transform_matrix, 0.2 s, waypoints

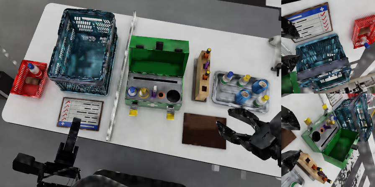R 345 -232 222, 51 60 -62, 76 -65 0, 44. L 274 248 132, 85 11 -52, 53 -29 80, 35. Camera 149 3 913, 33 5 -94, 15 -99 0
right matrix: 0.396 0.764 0.510 0.345 0.472 -0.645 0.601 -0.232 0.788 0.003 -0.616 0.222; gripper: 0.044
left matrix: 0.057 0.528 0.848 0.274 0.951 -0.286 0.115 0.248 0.303 0.800 -0.518 0.132; gripper: 0.035

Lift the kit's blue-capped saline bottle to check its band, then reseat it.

right matrix: 0.396 0.764 0.510 0.345 0.472 -0.646 0.601 -0.233 0.788 0.003 -0.616 0.222; gripper: 0.045
left matrix: 0.356 0.370 0.858 0.292 0.809 -0.582 -0.084 0.227 0.469 0.724 -0.506 0.169; gripper: 0.040
